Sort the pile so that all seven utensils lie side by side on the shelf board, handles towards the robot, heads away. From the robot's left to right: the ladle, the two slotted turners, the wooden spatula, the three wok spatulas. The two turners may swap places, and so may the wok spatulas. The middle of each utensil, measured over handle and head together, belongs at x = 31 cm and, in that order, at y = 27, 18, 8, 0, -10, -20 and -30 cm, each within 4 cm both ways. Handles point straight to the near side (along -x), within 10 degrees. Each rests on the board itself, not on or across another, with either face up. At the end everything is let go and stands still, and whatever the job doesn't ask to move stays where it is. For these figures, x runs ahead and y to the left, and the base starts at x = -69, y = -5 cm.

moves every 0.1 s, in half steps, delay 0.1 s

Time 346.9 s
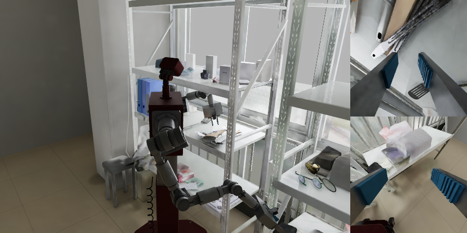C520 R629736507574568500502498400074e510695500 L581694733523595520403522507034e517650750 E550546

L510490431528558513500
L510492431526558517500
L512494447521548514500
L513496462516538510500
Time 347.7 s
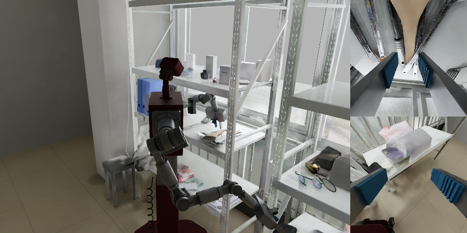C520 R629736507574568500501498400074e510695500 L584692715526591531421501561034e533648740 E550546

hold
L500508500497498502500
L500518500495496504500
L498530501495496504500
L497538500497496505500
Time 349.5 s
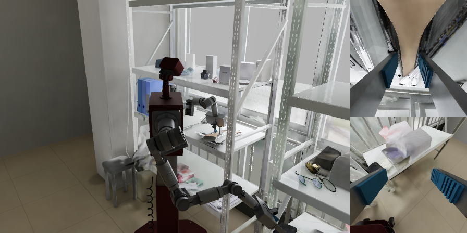C520 R629736507574568500501498400074e510695500 L584703716521593528419501558034e530652741 E550546

L499506498
L499506498
L500506500
L500500500
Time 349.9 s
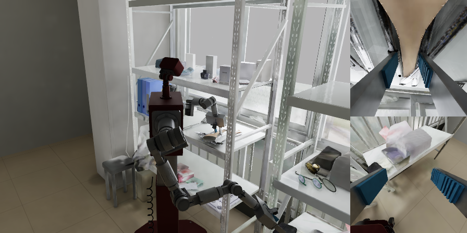C520 R629736507574568500501498400074e510695500 L584704716522593529419501559034e530652741 E550546

L500500500
L500500500
L499498498
hold
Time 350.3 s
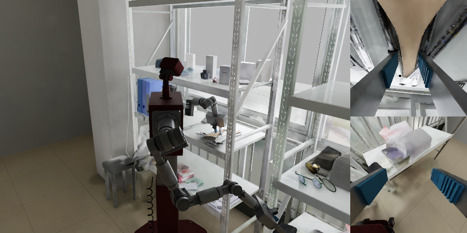C520 R629736507574568500501498400074e510695500 L584704716522593528419501559034e530652741 E550546

hold
L500500500500500500466
L500500500500500500466
L490496485498500501473
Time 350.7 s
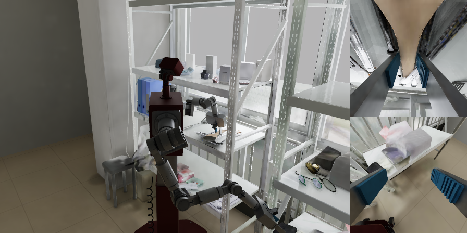C520 R629736507574568500501498400074e510695500 L584704716522593529419501559028e530652741 E550546

L481492472495500504473
L478490466494504505473
L477490464494508505490
L491490469495514504490
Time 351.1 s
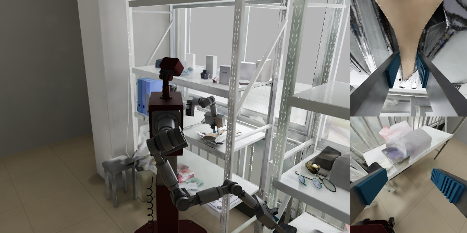C520 R629736507574568500501498400074e510695500 L580703711519595525420500560028e531652739 E550546

L503490475498518501490
L518480491502512499490
L529470505505506496490
L534462517505502493490
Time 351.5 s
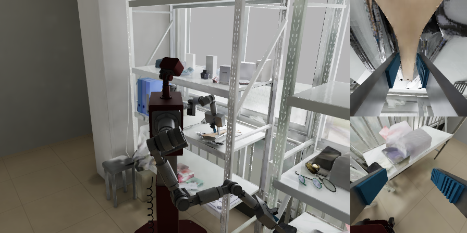C520 R629736507574568500501498400074e510695500 L581699707520595523426500567028e533651738 E550546

L533460525507498492490
L521476517505498496490
L507494505
hold
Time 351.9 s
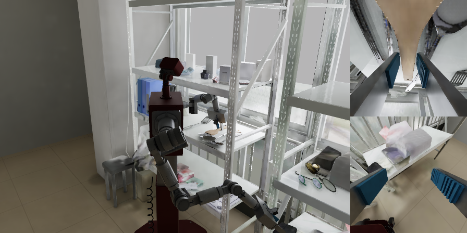C520 R629736507574568500501498400074e510695500 L586693710524594526425501567028e536647738 E550546

hold
hold
hold
hold
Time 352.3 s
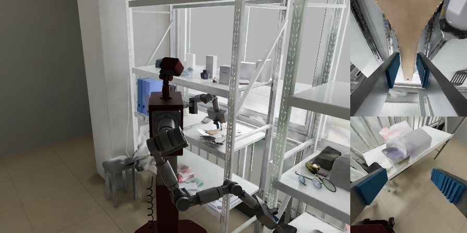C520 R629736507574568500501498400074e510695500 L586693710524594526425501567028e535647738 E550546

hold
L499494531503490498490
L498490562505480496490
L491488586506468498490
L485486598504460499490
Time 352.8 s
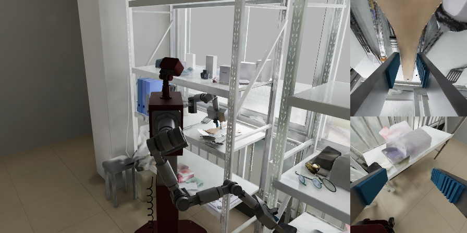C520 R629736507574568500501498400074e510695500 L586692718522593531420500559028e533647740 E550546

L484486599504454499490
L483488595506452498490
L481492583506450498490
L480494579504446499490
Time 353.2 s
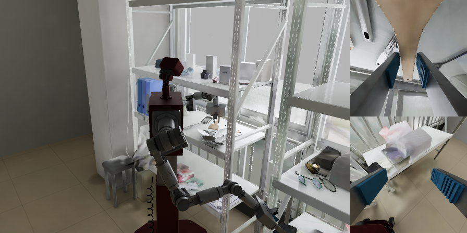C520 R629736507574568500501498400074e510695500 L582690738511591540404499529028e529644745 E550546

L481496566503444500490
L479498557504440499490
L477500546504438499490
L478500537504438499490
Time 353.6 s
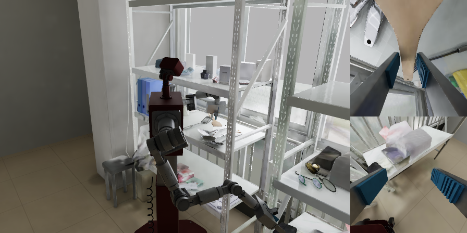C520 R629736507574568500501498400074e510695500 L578689753493590543401499485028e530643744 E550546

L477500526502438499490
L475502514502438499490
L474502505502436499490
L474502500502436499490
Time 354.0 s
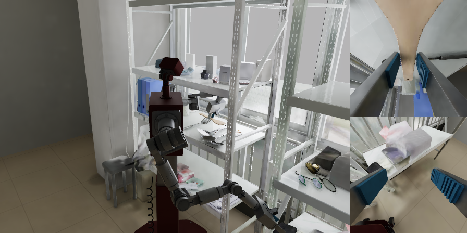C520 R629736507574568500501498400074e510695500 L573689758474589537419501441028e534642742 E550546

L472500494502436499490
L471500489502436499490
L475502487499436498490
L475502484499436498490
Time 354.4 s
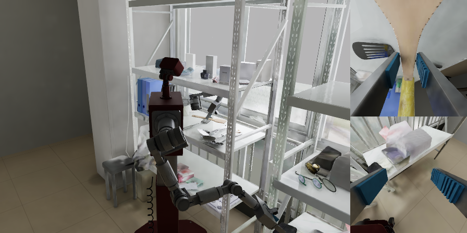C520 R629736507574568500501498400074e510695500 L567689757460589522457503410028e537641739 E550546

L476504483500436497490
L478504484500436497490
L479506486499438496490
L480506488499436496490
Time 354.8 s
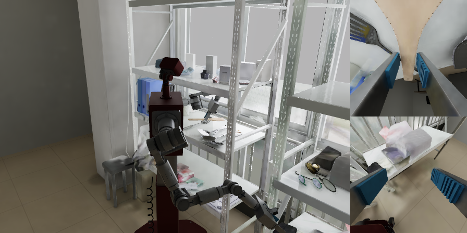C520 R629736507574568500501498400074e510695500 L562690753457590501504503400028e536640740 E550546

L484512492498436497490e471498528
L488516494496436495490e465500530
L493542501498450497490
L497566505498464497490
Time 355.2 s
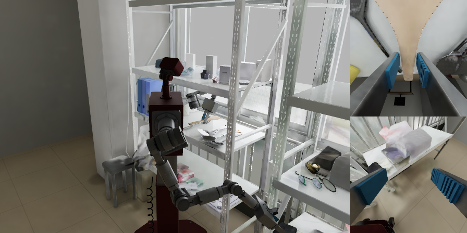C520 R629736507574568500501498400074e510695500 L559693752464591481549501413028e531641745 E550546

L498566504499480498490
L498558501500492500490
L500532500
L500508500
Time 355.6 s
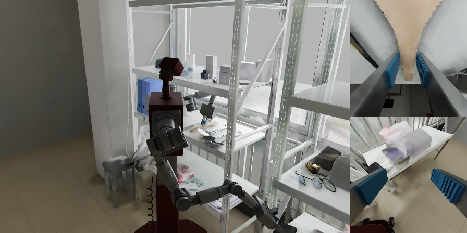C520 R629736507574568500502498400074e510695500 L558705752468591476561500420028e527646746 E550546

hold
hold
hold
L500502500500500500519
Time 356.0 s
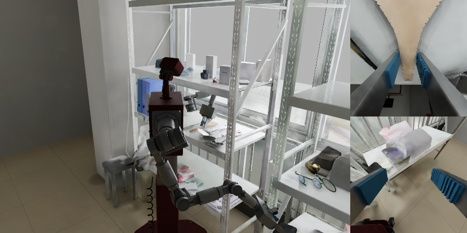C520 R629736507574568500502498400074e510695500 L558706752467591475561500421028e526647746 E550546

L500502500500500500519
L500500500500500500512
hold
hold
